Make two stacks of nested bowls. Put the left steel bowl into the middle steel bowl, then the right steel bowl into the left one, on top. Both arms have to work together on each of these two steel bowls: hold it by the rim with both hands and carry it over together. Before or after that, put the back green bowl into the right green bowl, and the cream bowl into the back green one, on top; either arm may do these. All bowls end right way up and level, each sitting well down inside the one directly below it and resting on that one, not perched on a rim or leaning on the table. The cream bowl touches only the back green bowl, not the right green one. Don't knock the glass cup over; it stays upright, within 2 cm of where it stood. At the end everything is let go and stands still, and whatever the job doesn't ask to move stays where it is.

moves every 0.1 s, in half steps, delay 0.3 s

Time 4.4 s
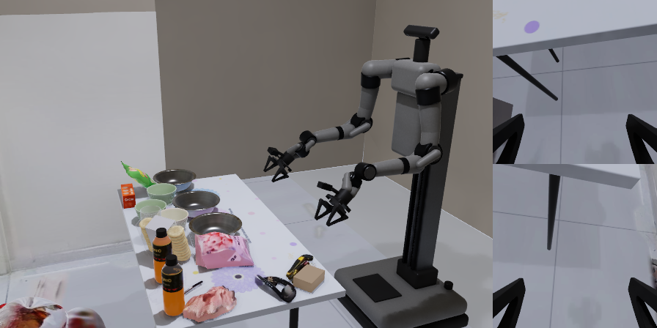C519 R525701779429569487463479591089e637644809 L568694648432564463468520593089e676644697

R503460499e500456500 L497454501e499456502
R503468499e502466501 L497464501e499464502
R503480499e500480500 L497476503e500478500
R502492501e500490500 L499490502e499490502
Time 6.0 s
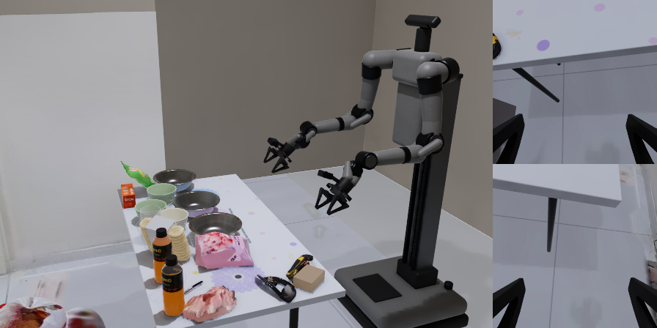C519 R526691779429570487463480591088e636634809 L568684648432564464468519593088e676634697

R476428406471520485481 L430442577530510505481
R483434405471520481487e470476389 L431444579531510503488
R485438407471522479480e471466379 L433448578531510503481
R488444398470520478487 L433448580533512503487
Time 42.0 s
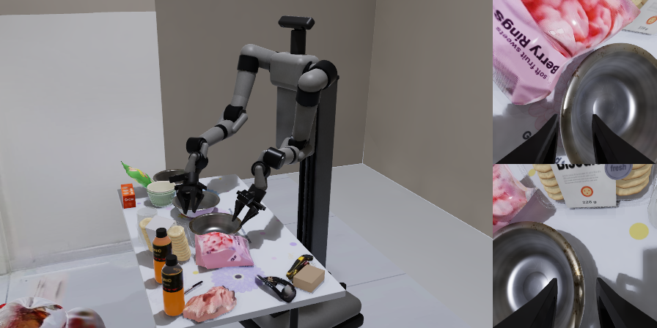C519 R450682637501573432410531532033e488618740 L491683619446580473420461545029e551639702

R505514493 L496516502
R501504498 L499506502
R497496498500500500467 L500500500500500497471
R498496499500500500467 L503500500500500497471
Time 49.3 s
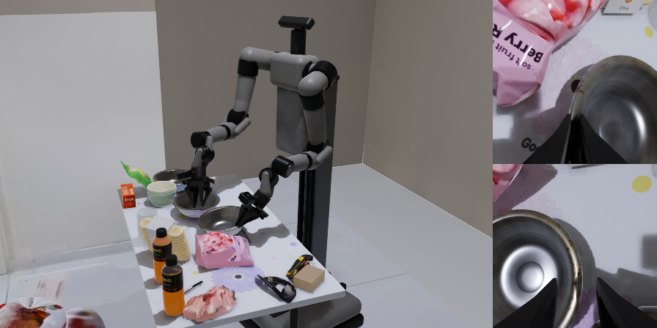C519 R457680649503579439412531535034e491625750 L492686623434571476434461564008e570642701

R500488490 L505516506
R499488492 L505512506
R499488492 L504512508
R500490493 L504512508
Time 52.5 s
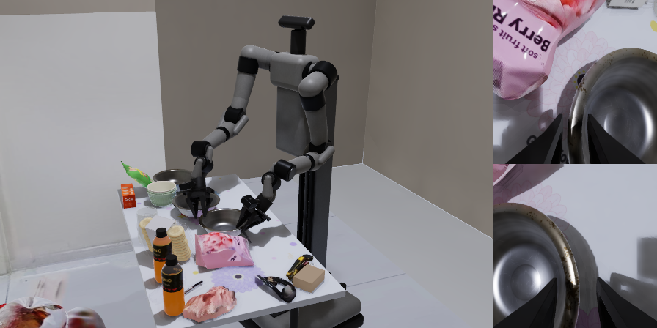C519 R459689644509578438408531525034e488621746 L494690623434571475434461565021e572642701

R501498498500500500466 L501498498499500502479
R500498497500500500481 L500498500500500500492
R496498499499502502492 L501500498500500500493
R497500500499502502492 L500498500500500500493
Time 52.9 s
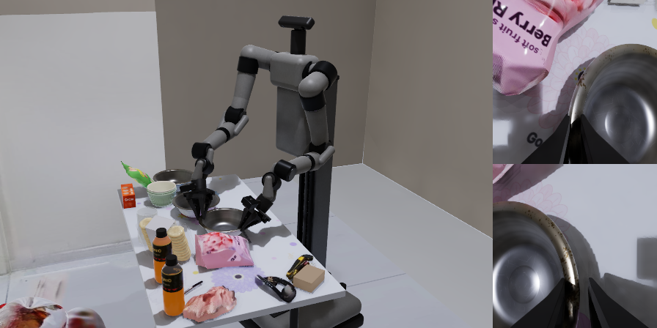C519 R460690644509578438408531525014e489621745 L494690624434571476434461565008e572642702

R494498501499500502492 L501498498500500500494
R494498501
R496498499
R496498499
R496498499
R497498500
R497498500
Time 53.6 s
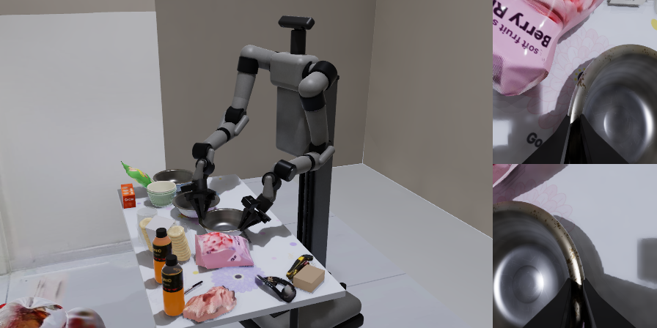C519 R460690643510577437408532524009e489621745 L494690624434571476434461565008e572642702

R497498500
R497498500
R497498500
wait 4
R496484509502502501492 L497484505
R494468515502504501492 L492470511500502500494
R491460520500506500492 L491460516500504500493
R493464524500506500492 L493462517500504500494
R495466528503506500492 L492464519501504498493
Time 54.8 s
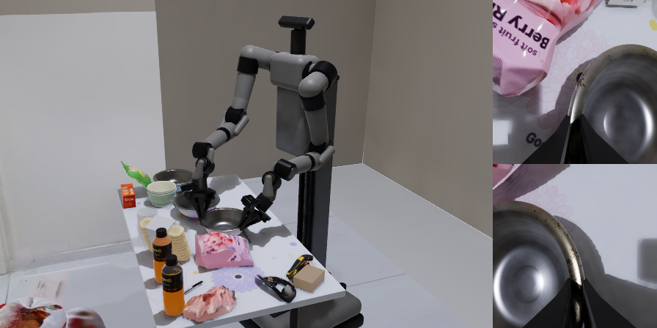C519 R460688644510577437408531524009e489622746 L494688624434571476435461565008e572642702

R494466530503508500492 L492464519501504498494
R489466534500510500492 L485464521501508498493
R485466539500512500492 L478464524498510499494
R480474547501516498492 L471472528500514497493
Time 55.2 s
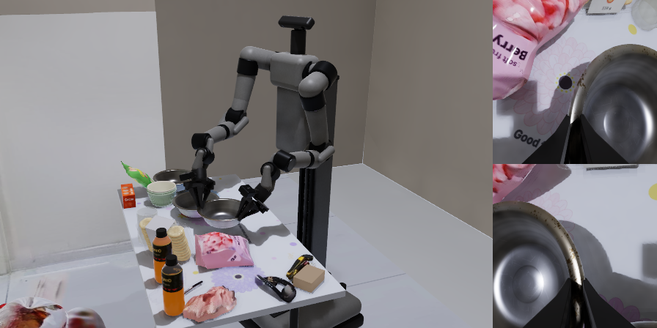C519 R459680648507577437409531528009e489625751 L492680627432570478437461567008e572642702

R478482553501518498492 L467478530500516497493
R476490559500520500492 L460488533500518497494
R475498560500522500492 L456496535501520498493
R474504565503524500492 L453500540501522498493e503490461
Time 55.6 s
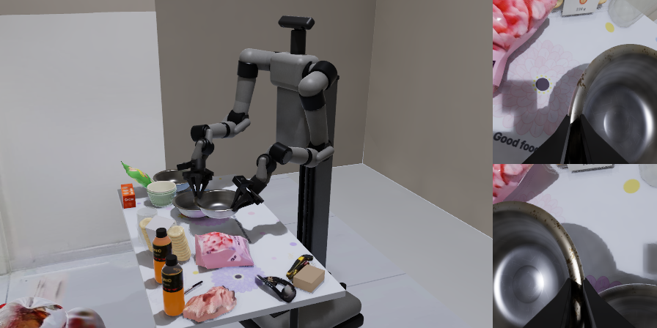C519 R455674655502577437412531535009e492628757 L486674632431570484443461572008e572642699

R474504565503524500492 L453502540501522498493e501488460
R475502563500524500492 L449498538498522499493
R474500562500524500492 L449496538498522499493
R476498562500522500492 L449498538500524500493
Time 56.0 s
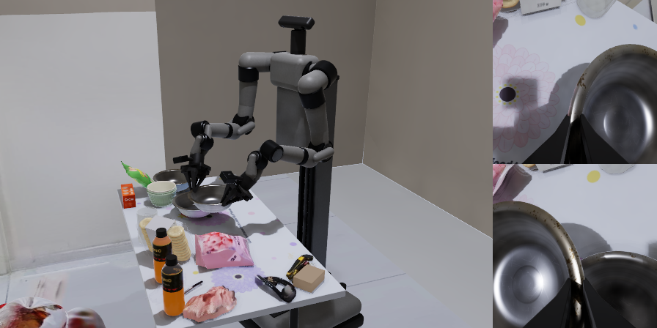C519 R450673667492577437418531548009e498633763 L477673639430571494454461580008e571641694

R476498562500522500491 L448498539499524502493
R478498560501524498491e546516500 L448498539499522502493
R480500557501522498491e546514493 L450496536500520500493
R489500534500514500491 L469496520498512499493
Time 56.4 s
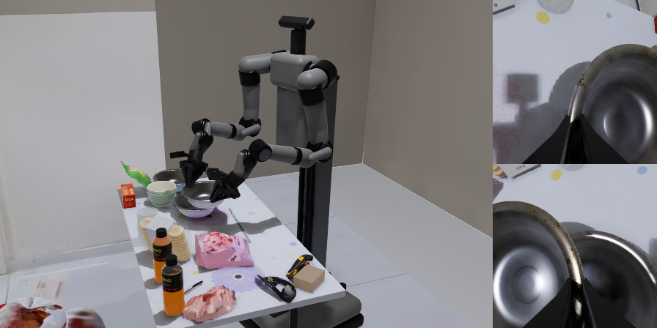C519 R444673679482577439427531561009e505637767 L467673647430571506468461586008e568638687

R491496528500512500491 L471492517497512500493
R490498532500514500491 L469496520497512500493
R486496534500514500491 L470498523497514500493
R492498526500510500491 L477498516499510502493
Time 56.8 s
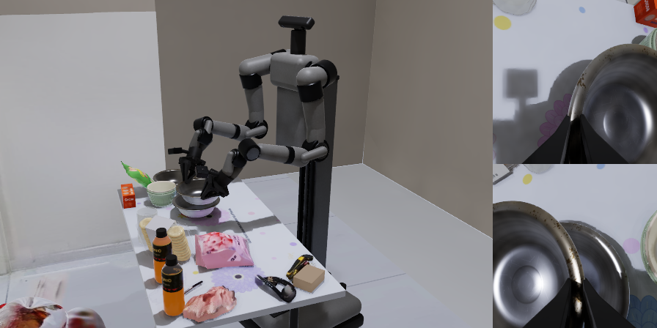C519 R441673688475577442434530569009e511640768 L459673654431571514478460589008e565636682

R493498520500508500491 L480496511499508502493
R495498518501508498491e519502487 L483494510500506500493
R496496517501508498491e519502484 L484496509498506499493
R496496517498508499491 L484494509
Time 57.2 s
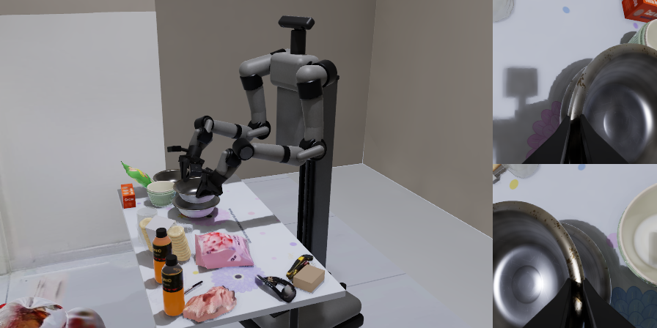C519 R438673694470577444440530574009e514641768 L454674658432571520486460591008e561634679

R496498517500506500491 L483496510497504500493
R494498515500506500491 L484496509499506502493
R496498512 L488498506
R497496508 L492494504
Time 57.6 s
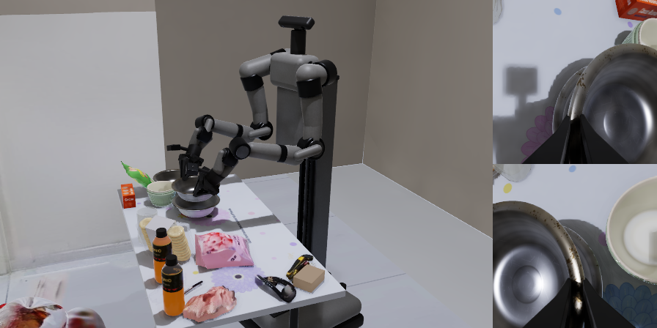C519 R437673696468577445443530576009e516641766 L452673660433571522489461591008e559633678

R499496504 L494496501
R499498504 L496496499
R499498504 L496496499
R499498504 L496496502
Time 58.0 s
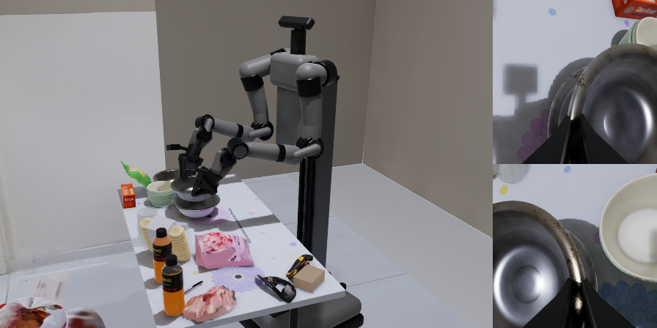C519 R437673698467577446444530577009e517641767 L450673661434571524491460591008e558632677

R499496504 L497496500
R499496504 L497496500
R499496504 L497498500
L496498499
L497496498
L497496498
L498498499
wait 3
R505516496 L505516496
R509536494499500502492 L509534494
R512546494 L512546494
R514550498 L513550499500500497493
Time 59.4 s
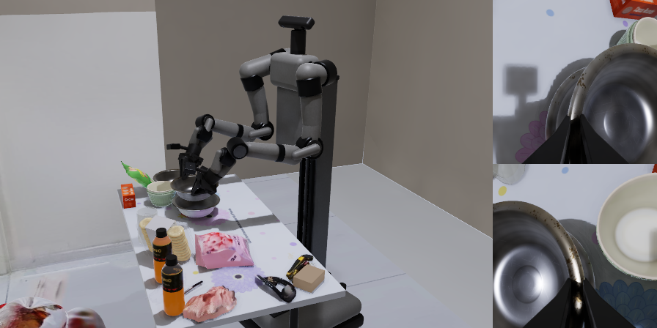C519 R436673698466577446445530578009e518641767 L450673662433570524492461592008e558632677

R507542497 L510542500
R507538497 L508538499
R506526499e508500496 L507526500
R506514499e508500496 L507514500
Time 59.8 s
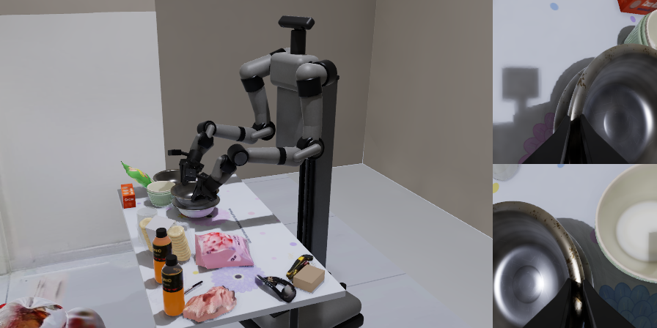C519 R437680698465576446445530578009e519642768 L450680661433570524492461592008e559632677

R504504498 L506504499
R506504499 L506502499
R506504499500500497525 L506502499501498498526
R504504498500500497525 L506504499501498498526
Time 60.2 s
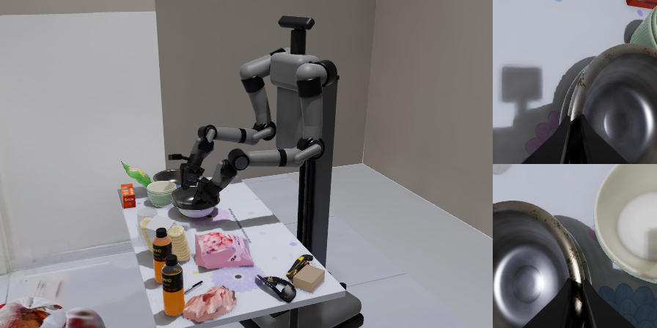C519 R437684698465576445445530578009e520642768 L450684661433570524492462592008e559633677

R502500497498498499519 L503502500501500498521
R509500491 L500500507
R507500493 L499498504
R506500495 L499498504
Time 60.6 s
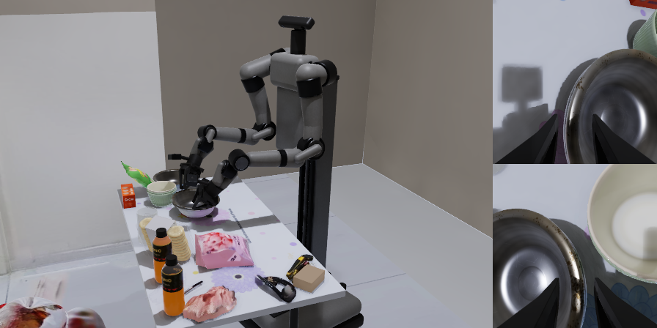C519 R436684699465577447445529578031e520642768 L451684660433570523491462592031e560633677

R503500495 L499498504
R502500497
hold
hold
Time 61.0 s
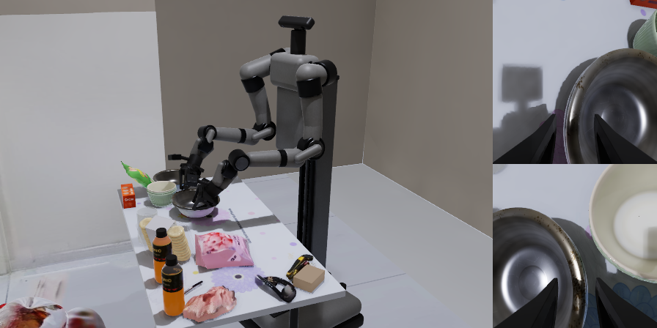C519 R437684698465577446445530578032e520642768 L451684660433571523491462592032e560633677

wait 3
R498480503 L500480493
R493462510 L500462486
R482448526 L491450506499498502500
R467446543499498504500 L479448527497496500500
R453454564499492504500 L464460565
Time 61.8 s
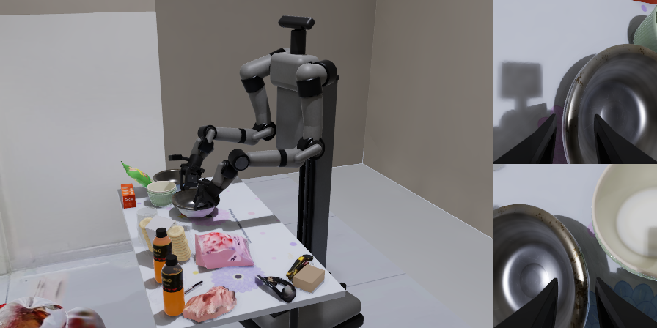C519 R438683698467577446445531577032e520642769 L452684660435572524491461592032e559633677

R447462580499490504500 L454468590504498498500
R434476601501490506500 L436480594
R435484603499488504500 L417486591
R433494607499488504500 L418492599501496498500
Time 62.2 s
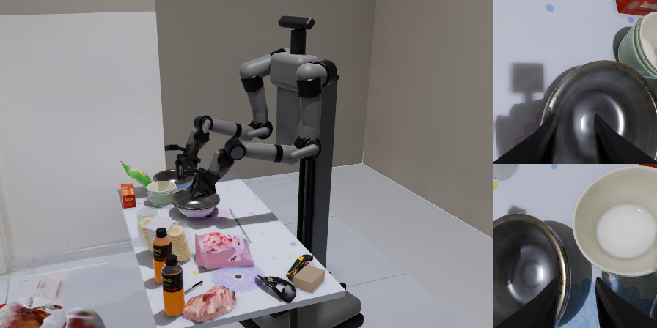C519 R432676708469576443442532575032e515641775 L448676667435573522489463592032e555633681

R434502605500488503500 L419484602500494500500
R437506600500488503500e455452581 L441482615504492498500
R436504599501490506500 L468492626506490492500
R439504597502490504500 L484506623505488489500
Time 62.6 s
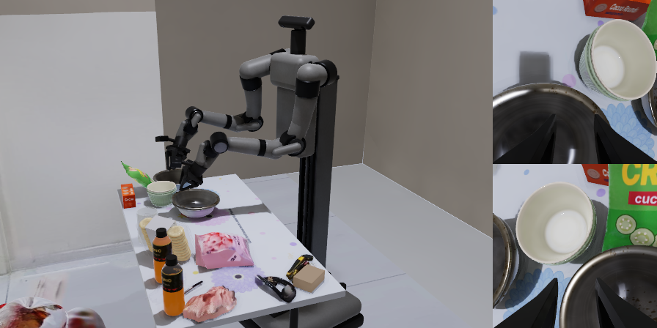C519 R419674729472575440435532569032e506636791 L434675687438575522487463592032e543632693

R444504590500490503500 L486510615505488489500
R452500572500492503500 L483516581505490493500e477480574
R462498554 L480520552504494498500e479480554
R477494526 L486510527504496501500
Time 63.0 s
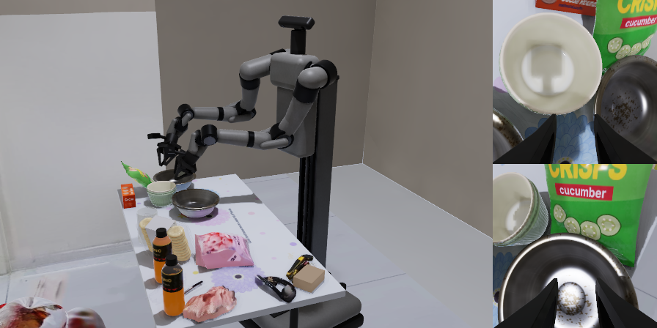C519 R408676748476574437430531564032e499627804 L428675712442579519480463590032e534630708

R489494509 L493500510
R494492501 L495496497
R494492501 L495494494
R494492501 L496496495
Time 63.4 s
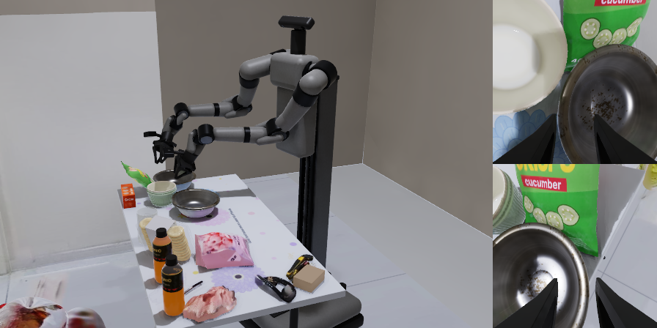C519 R402677757477574437428531562032e495623808 L426679723444581519477463590032e531627717

R496494499 L496496495
R496494499 L497498498
R498496499
hold
hold
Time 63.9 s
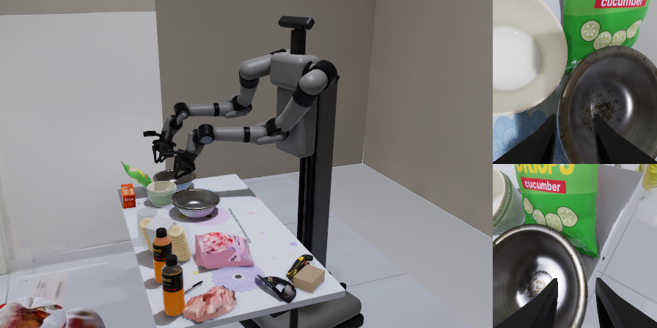C519 R402677757477574437428531562032e495622808 L425679722444581519476462590032e531627718

hold
R501518498499498502500 L499516497
R499538497 L501534496
R508556496 L503548499501500498500
R512556489 L502548504
R510542490 L500540507
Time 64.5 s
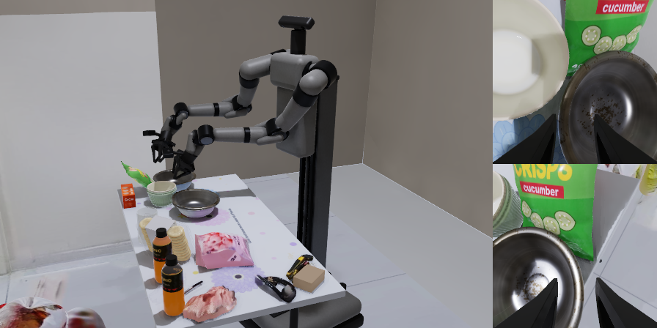C519 R401678758475573437427529562032e495623808 L424680722442579519476461589032e531627717

R506534492 L499530509
R502520497 L498514503
R502508497
R499500497498500499468 L494492498500500500468
